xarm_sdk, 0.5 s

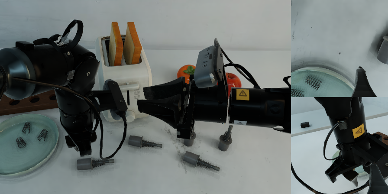R 318 15 225, 27 95 -17, 95 -28 -9, 29. L 340 156 91, 15 14 -98, -92 -35 -19, 40. Camera 19 29 507, 73 -2 -68, -1 -100 2
right.set_servo_cartesian([318.2, 15.0, 225.3, -151.4, -79.0, 45.2])
right.set_gripper_position(249)
left.set_servo_cartesian([339.6, 156.2, 91.4, -169.0, 4.0, -68.2])
left.set_gripper_position(337)

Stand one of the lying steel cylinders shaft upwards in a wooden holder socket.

right.set_servo_cartesian([316.6, 8.2, 225.4, -165.9, -79.7, 59.9])
right.set_gripper_position(252)
left.set_servo_cartesian([323.5, 134.8, 89.6, -171.2, 10.0, -78.1])
left.set_gripper_position(339)
